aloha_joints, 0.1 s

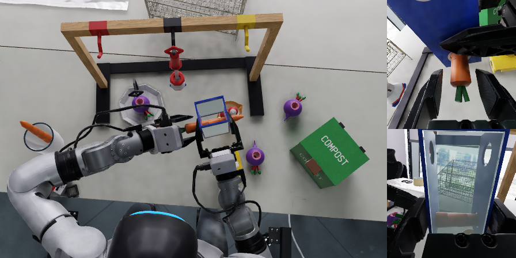R joints -3 -19 21 -36 6 10 -10, 302 -65 166, 93 32 19, 30 -95 11, 60. L joints -61 62 -61 -26 -49 18 -4, 290 -17 127, 44 -81 -39, -88 -31 -35, 39. Camera 86 -43 927, 24 2 -97, 10 -100 0
[-1.073, 1.082, -1.062, -0.462, -0.858, 0.322, -0.062, 0.49, -0.054, -0.332, 0.360, -0.628, 0.112, 0.171, -0.168, 0.75]

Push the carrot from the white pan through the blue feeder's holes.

[-1.066, 1.114, -1.053, -0.486, -0.870, 0.307, -0.071, 0.57, -0.054, -0.332, 0.359, -0.628, 0.113, 0.171, -0.168, 0.24]
